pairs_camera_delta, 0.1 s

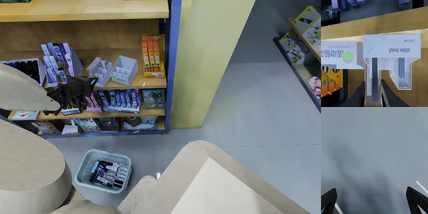R 556 581 937, 55 -13 83, 77 45 -44, 89. L -285 -120 679, 34 -47 81, -93 -32 21, 20. Base. Head 40 58. Camera 1156, 0 -54 -84

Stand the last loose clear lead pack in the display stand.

L: position x=-1 y=+3 z=+0 rotation rx=+0.2 ry=+0.0 rz=+0.0 grip=-11 | base forward=+0 left=+0 turn_left=+0.0
